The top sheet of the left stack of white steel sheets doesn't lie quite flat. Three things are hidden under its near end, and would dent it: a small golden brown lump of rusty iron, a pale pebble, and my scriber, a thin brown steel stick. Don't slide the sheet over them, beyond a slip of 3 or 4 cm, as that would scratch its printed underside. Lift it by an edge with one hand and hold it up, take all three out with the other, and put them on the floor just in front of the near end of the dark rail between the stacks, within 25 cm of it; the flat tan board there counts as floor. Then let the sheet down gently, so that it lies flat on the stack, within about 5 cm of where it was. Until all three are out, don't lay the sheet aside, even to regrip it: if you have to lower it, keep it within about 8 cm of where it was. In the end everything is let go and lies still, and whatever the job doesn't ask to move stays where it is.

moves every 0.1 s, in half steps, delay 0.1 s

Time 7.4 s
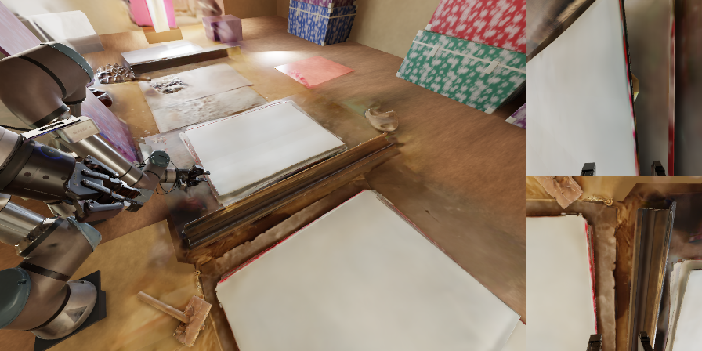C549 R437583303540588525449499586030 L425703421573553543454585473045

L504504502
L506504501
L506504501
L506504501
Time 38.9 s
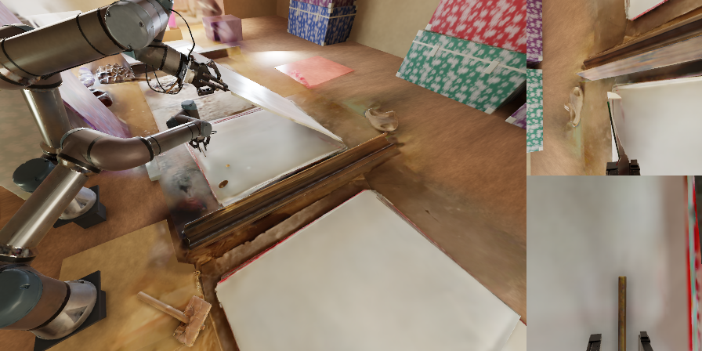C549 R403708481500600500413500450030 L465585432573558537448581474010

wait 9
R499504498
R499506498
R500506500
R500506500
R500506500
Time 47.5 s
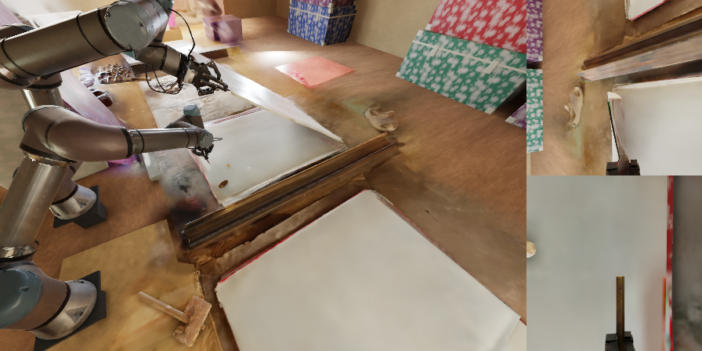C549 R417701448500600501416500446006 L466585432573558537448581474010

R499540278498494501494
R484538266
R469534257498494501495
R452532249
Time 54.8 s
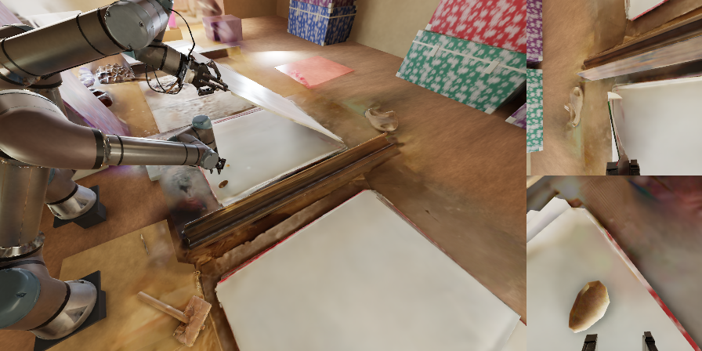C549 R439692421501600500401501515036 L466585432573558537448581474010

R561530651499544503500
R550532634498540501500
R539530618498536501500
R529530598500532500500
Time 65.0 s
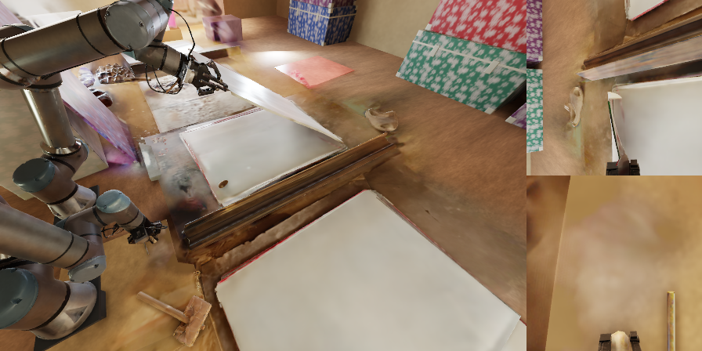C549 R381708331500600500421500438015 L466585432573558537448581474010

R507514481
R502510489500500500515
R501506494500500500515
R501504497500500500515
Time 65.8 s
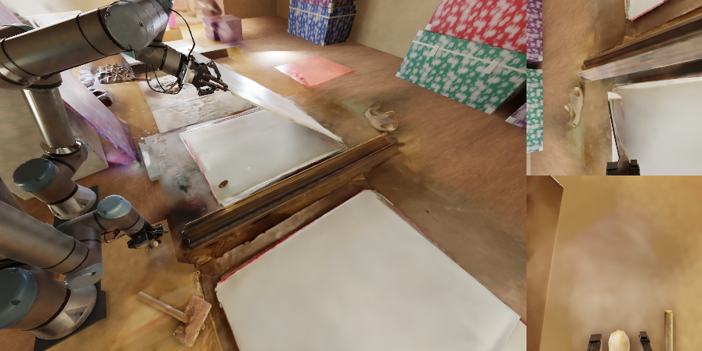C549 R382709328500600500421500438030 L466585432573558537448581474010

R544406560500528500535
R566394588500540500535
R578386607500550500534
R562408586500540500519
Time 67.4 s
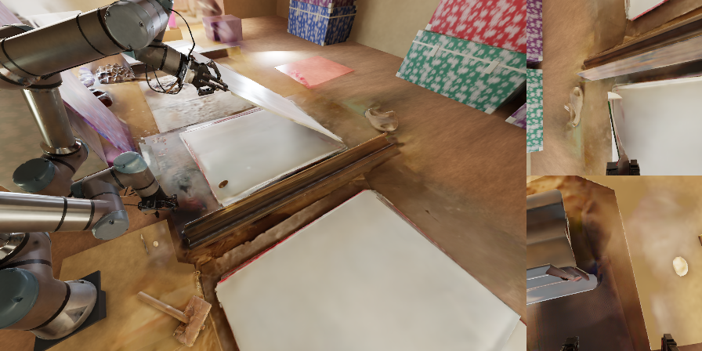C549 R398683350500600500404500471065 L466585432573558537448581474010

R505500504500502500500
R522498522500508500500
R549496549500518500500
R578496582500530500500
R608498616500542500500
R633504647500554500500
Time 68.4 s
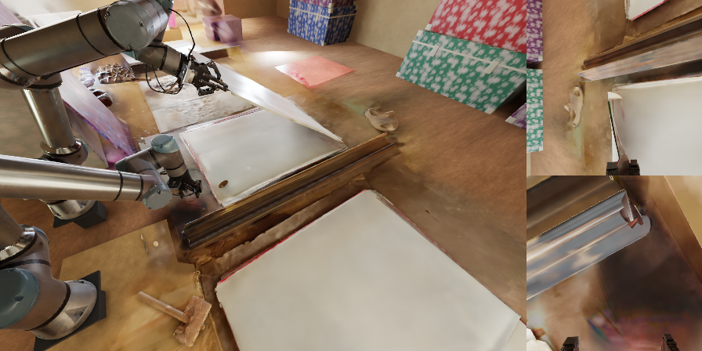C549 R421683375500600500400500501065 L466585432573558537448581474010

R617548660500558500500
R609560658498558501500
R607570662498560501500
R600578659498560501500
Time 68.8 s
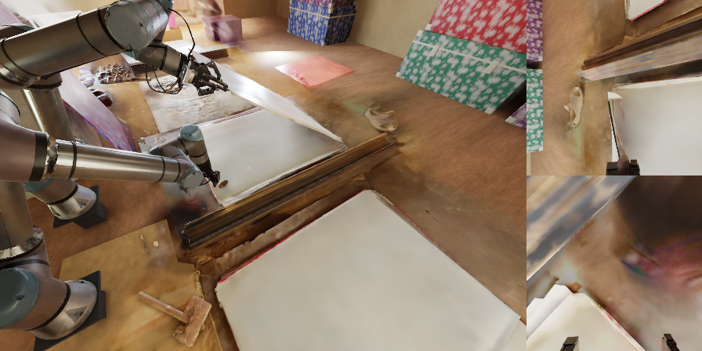C549 R436687395500600500404500527065 L466585432573558537448581474010

R586578645500556500500
R568572621500548500500
R548558588500536500500
R530540557500524500500
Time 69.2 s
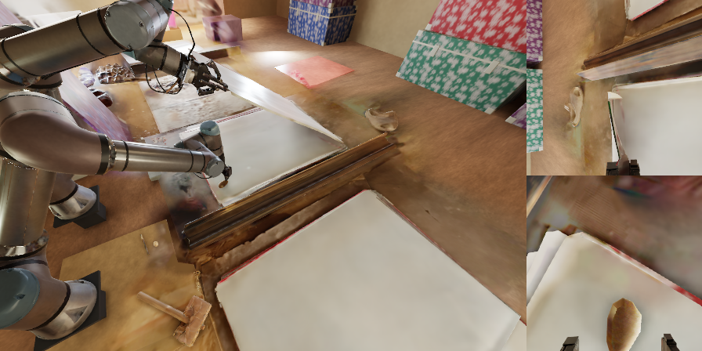C549 R447696413500600500413500549065 L466585432573558537448581474010

R516526532498514501500
R508516516498506501500
R503512505
R501508502
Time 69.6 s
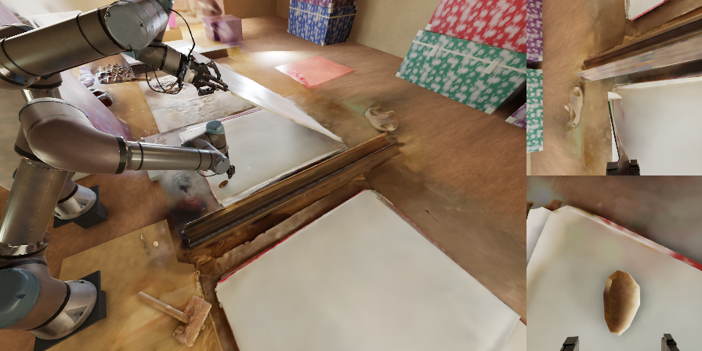C549 R450699419500600500417500555065 L466585432573558537448581474010

R500508500
R499506498
R499504498
hold
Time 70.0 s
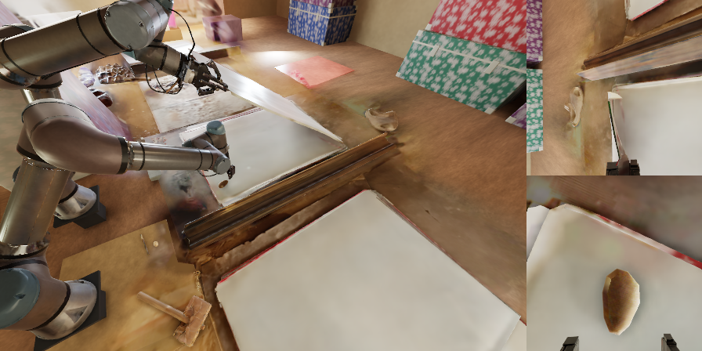C549 R450700419500600500417500555065 L466585432573558537448581474010

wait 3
R494506492500502500500
R489514483501504502500
R485520477502506499500
R482522473502508499500
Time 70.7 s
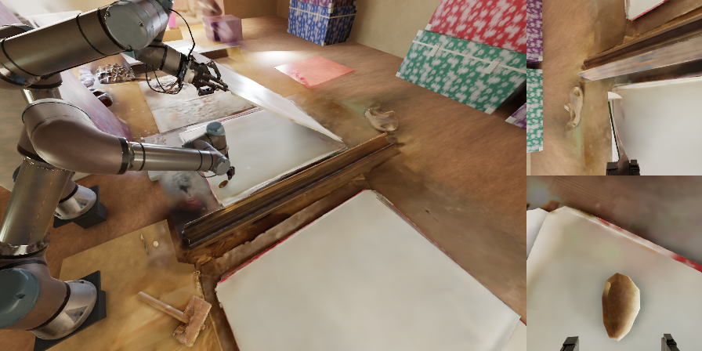C549 R449701418500600499417500555065 L466585432573558537448581474010

R485518477502508499500
R486522478502508499500
R487528480502506499500
R488532482502506499500
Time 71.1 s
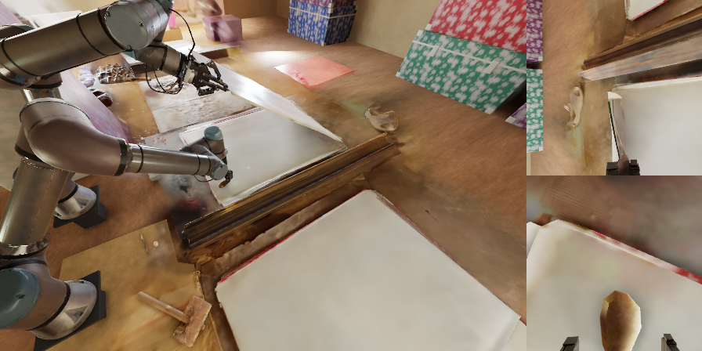C549 R447704415500600499419500558065 L466585432573558537448581474010

R489536483500506500500
R491530487
R493528490
R496522493
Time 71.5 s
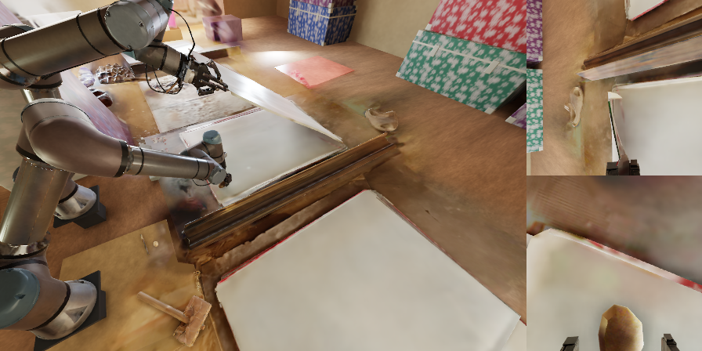C549 R445708413500600500420500560065 L466585432573558537448581474010

R498514497500502500460
R501508497500502500460
R501504497500502500460
hold
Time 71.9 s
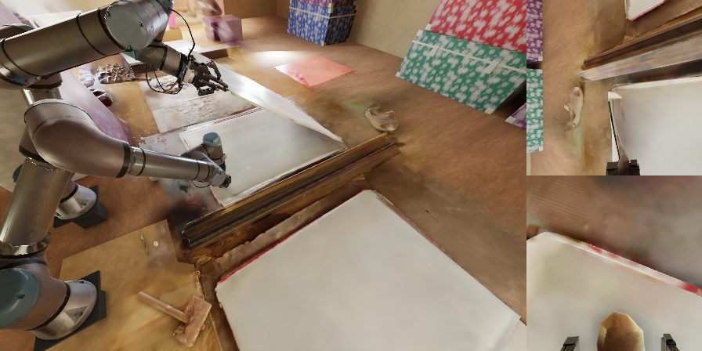C549 R445710412500600499420500560048 L466585432573558537448581474010

R502502499500500500460
R502502499500500500463
R502476499500500500463
R502450499500500500463
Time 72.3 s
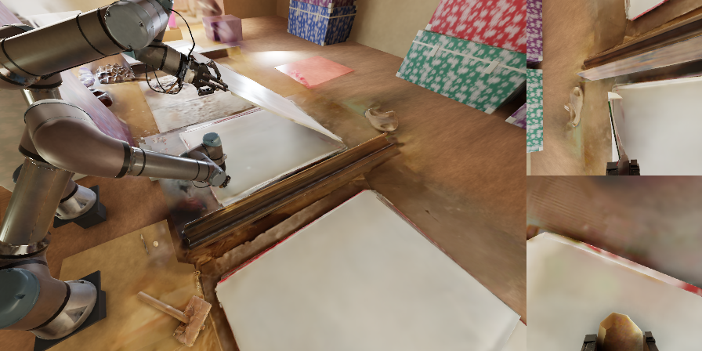C549 R445710412500600500420500561037 L466585432573558537448581474010

R475424473500486500490
R450398449502472499490
R452414453502472499490
R462438460502478499490
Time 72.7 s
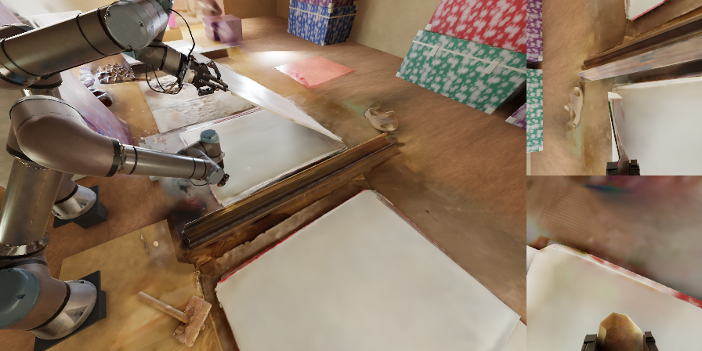C549 R442702409500600499417500555037 L466585432573558537448581474010

R477462477502486499490
R490478488502494499490
R497486495
R500490500
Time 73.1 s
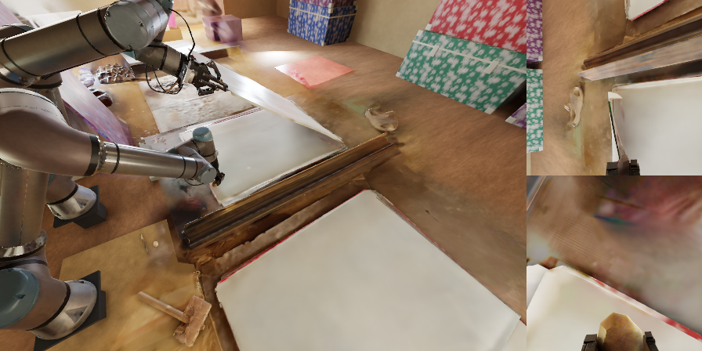C549 R439698405500600500414500551037 L466585432573558537448581474010

R501492502
R501496502
hold
hold
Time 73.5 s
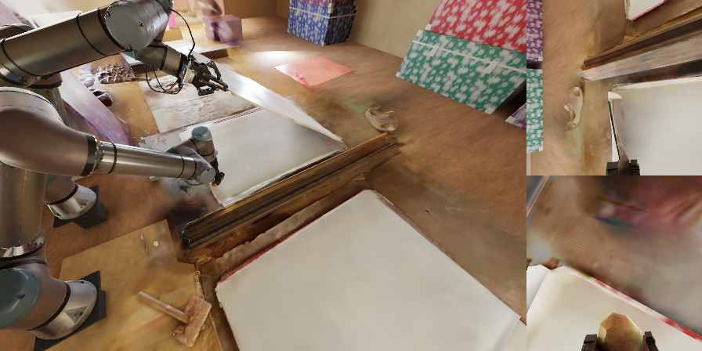C549 R439697405500600500414500551037 L466585432573558537448581474010

R496502498500498500490
R487508487498490501490
R470514469498480501490
R449520448498466501490
R426526424500452500490
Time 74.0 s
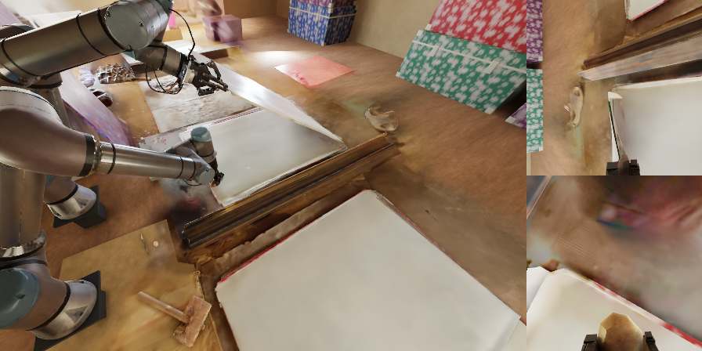C549 R437698403500600500411500546037 L466585432573558537448581474010

R403532401500440500490
R385536380500430500490
R367538360500422500490
R350536345500416500490
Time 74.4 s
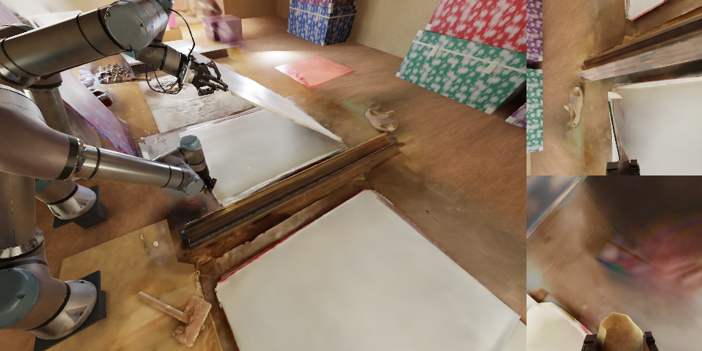C549 R425702391500600500403500522037 L466585432573558537448581474010

R339534333500410500490
R332530326500408500490
R328524323500408500490
R330520327500412500490
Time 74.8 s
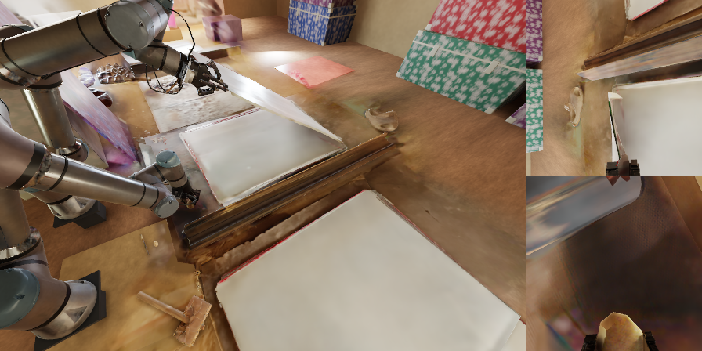C549 R406705372500600501401500485037 L466585432573558537448581474010

R338514334500418500490
R349510348498424501490
R367506365497434499490
R390502388497446499490
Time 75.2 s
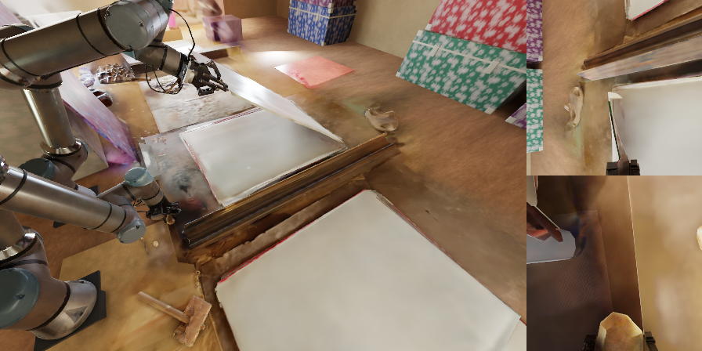C549 R389707355500600501410500456037 L466585432573558537448581474010

R419502417499460498490
R448500446500474500490
R469500468500486500490
R485500484500492500490
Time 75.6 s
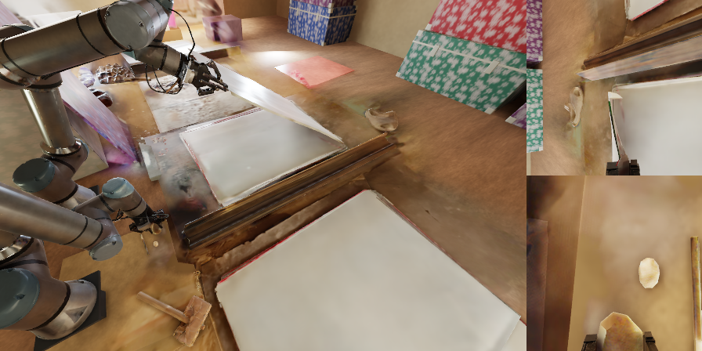C549 R378707344500600500420500440037 L466585432573558537448581474010

R492502491
R497502495
hold
R499512498
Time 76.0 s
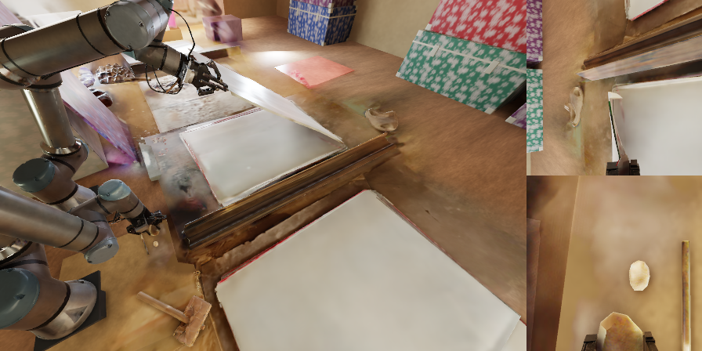C549 R377707342500600500421500439037 L466585432573558537448581474010

R499520498
R499522498
R500520500
R500514500498500501514
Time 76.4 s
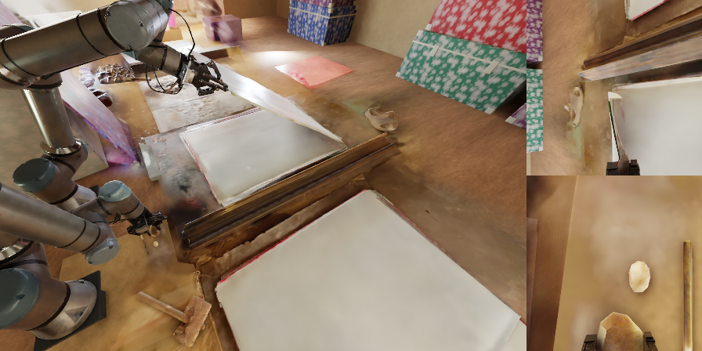C549 R377709342500600500421500438037 L466585432573558537448581474010

R500508500498500501513
R500506500500500500513
R501502502500500500513
R501478502500500500508
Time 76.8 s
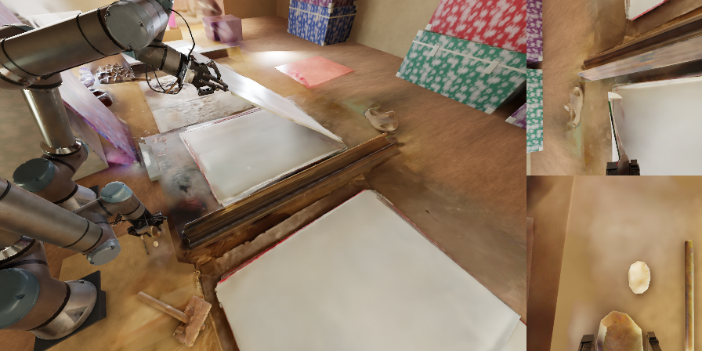C549 R376710342500600500421500438046 L466585432573558537448581474010

R500452500
R508412483
R517378465
R517396465
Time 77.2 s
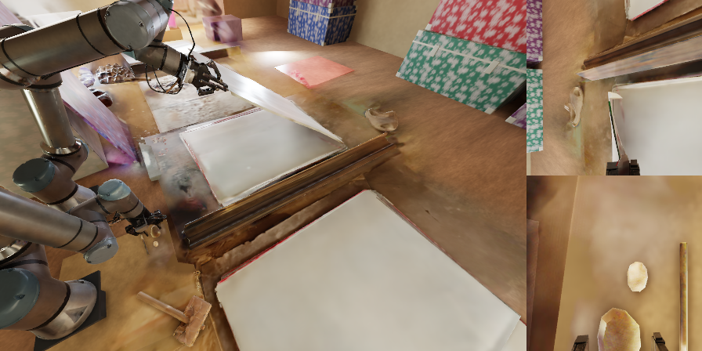C549 R377705341500600500421500438050 L466585432573558537448581474010

R512424471
R506456480
R502478489
R500490493
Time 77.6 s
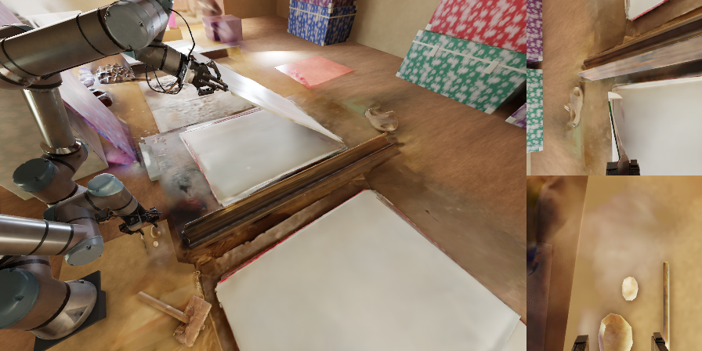C549 R379694338500600500421500438050 L466585432573558537448581474010

R499494496
hold
hold
hold
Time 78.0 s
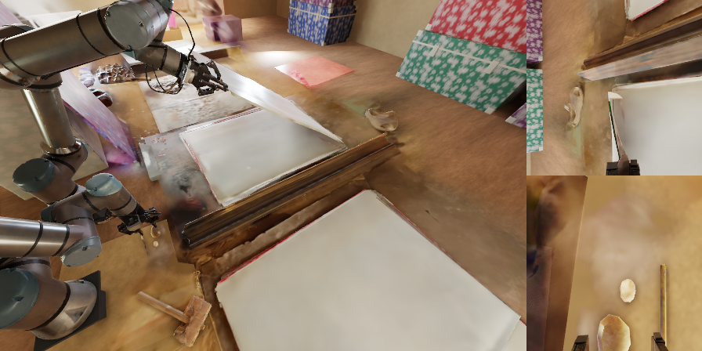C549 R379693337500600500421500438050 L466585432573558537448581474010

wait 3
R504498495 L499506498
R508494490 L495510496
R512490482 L490520492501500497490
R516484477 L487526487
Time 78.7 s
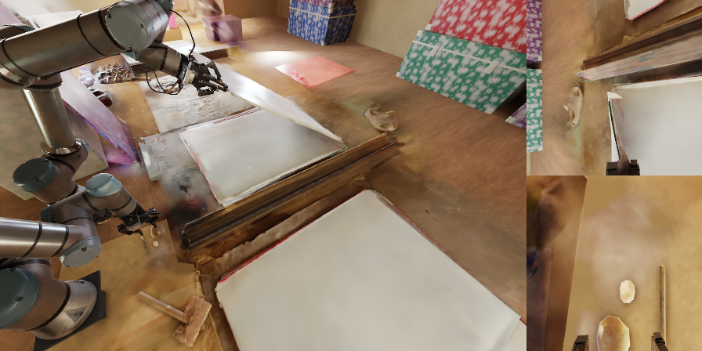C549 R379693337500600500421500438050 L465586432573558537448581474010

R518482473 L485530484501500494490
R519480471 L483534482501500494490
R521480470500504500500 L482536481503500493490
R520478468 L482536481503500493490
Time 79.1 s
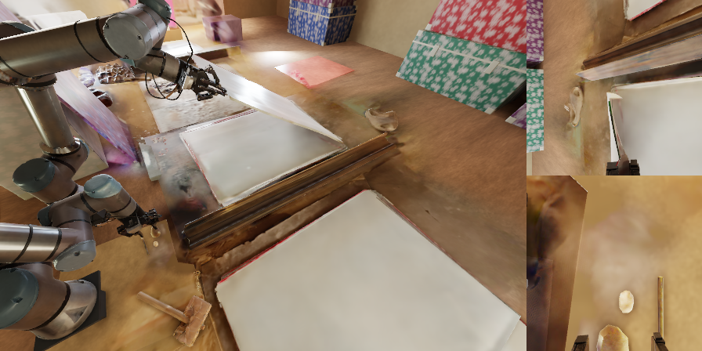C549 R381691333500600500421500438050 L463590431574557537449582475010

R520478468500508500500 L482538481503500493490
R520478468500508500500 L482538481503500493490
R520478468500510500500 L481538479503498493490
R520478468500510500500 L481540479503498493490
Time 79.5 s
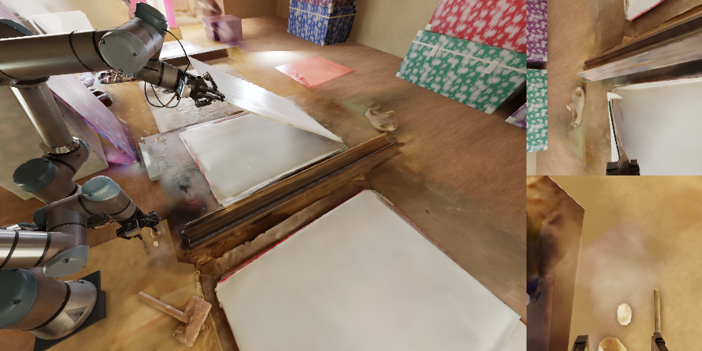C549 R384689330500600500419500441050 L461595429575554538451584476010

R521478467500510500500 L481540479503498493490
R518482473500508500500 L485532484
R518482473500508500500 L485532484
R518482473500508500500 L485534484
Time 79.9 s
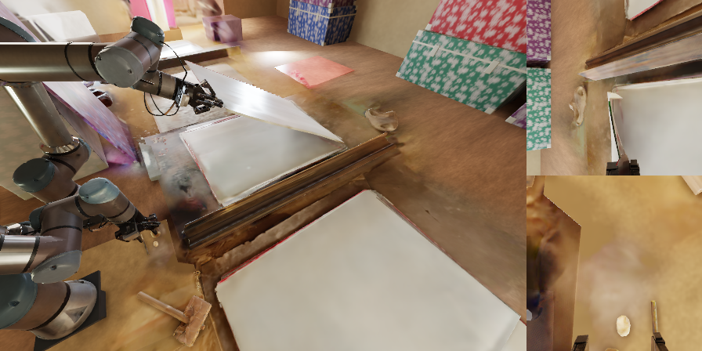C549 R386686327500600500417500444050 L459599427576552539453585476010

R517482472500508500500 L483536482
R519480471500508500500 L483538482
R520480468500508500500 L483540482501500497490
R520480468500508500500 L483540482
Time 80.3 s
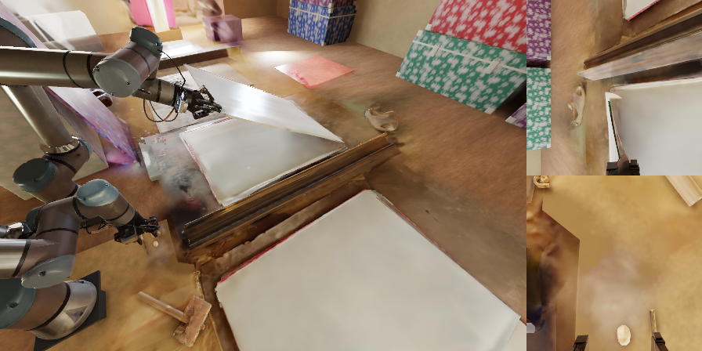C549 R388684323500600500415500447050 L457604425576552539454586476010

R520478468500510500500 L482542481
R516482473500508500500 L486534483
R517482475500508500500 L486534483
R518482473500508500500 L487536484
